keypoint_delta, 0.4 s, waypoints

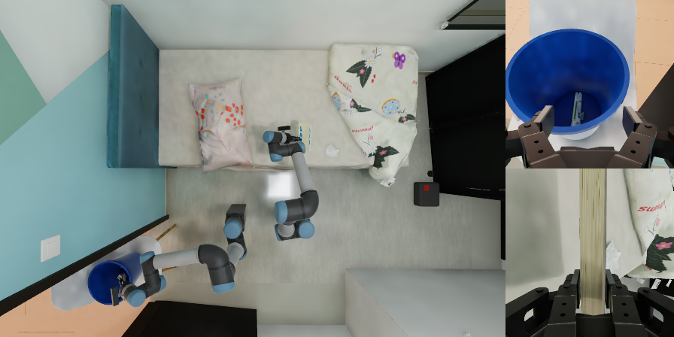R 309 1606 210, 77 63 1, 63 -77 -5, 21. L -782 1347 -669, -70 71 -9, -12 0 99, 68. Camera 1774, 0 100 0, 100 0 0

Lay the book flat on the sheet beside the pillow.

R370505505495499516472533524 L500500500501500496500500504
